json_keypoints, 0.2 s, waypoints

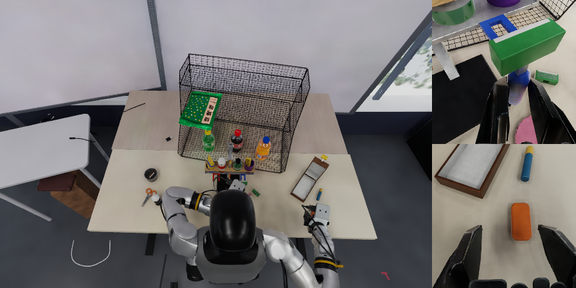R 154 -358 41, 70 -21 -68, -28 -96 1, 53. L 251 -63 84, 74 -47 -49, -54 -84 0, 17. Camera -150 38 1027, 55 1 -83, 0 -100 -1
{"right": {"points": [70.6, -332.4, 123.1, 164.4, -322.9, 40.5, 144.2, -392.6, 41.3]}, "left": {"points": [162.6, -6.8, 142.9, 240.9, -78.3, 83.8, 260.8, -47.0, 83.9]}}

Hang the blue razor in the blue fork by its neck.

{"right": {"points": [63.8, -344.6, 118.8, 154.8, -335.6, 33.0, 131.3, -405.0, 32.0]}, "left": {"points": [164.7, -8.3, 145.8, 248.0, -72.9, 87.6, 258.7, -56.0, 87.7]}}
